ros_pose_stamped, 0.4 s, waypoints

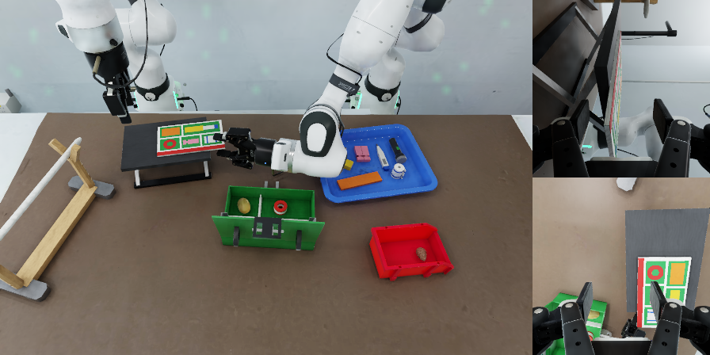R 434 -326 294, 6 0 -100, -99 -14 -5, 60. L 373 -145 113, -25 -97 -5, -1 -5 100, 64. Camera 1034 -25 847, -60 1 -80, 1 100 1
right_pose: {position: {x: 0.4341, y: -0.3261, z: 0.2943}, orientation: {x: -0.753, y: 0.657, z: -0.021, w: 0.018}}
right_gripper: {position: 0.0596}
left_pose: {position: {x: 0.3726, y: -0.1445, z: 0.1126}, orientation: {x: 0.719, y: -0.092, z: -0.089, w: 0.683}}
left_gripper: {position: 0.0641}

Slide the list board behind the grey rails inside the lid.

right_pose: {position: {x: 0.4366, y: -0.3218, z: 0.2991}, orientation: {x: -0.763, y: 0.646, z: -0.001, w: 0.015}}
right_gripper: {position: 0.0603}
left_pose: {position: {x: 0.3721, y: -0.1459, z: 0.1126}, orientation: {x: 0.720, y: -0.092, z: -0.087, w: 0.682}}
left_gripper: {position: 0.0646}
